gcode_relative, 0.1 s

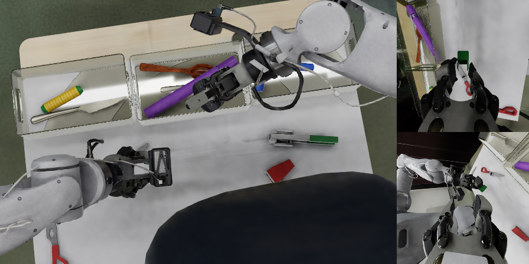R 366 11 313, -25 87 -43, 35 -34 -88, 45. L 281 124 139, 12 -53 -84, -98 7 -19, 25. Camera 187 34 1117, 16 -2 -99, -15 -99 0

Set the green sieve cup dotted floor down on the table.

T1 G91 G1 X0.7 Y-0.5 Z1.1 A0.0 B0.0 C0.0 S45.0
T2 G91 G1 X-2.3 Y1.3 Z-5.0 A4.1 B0.6 C0.4 S0.0
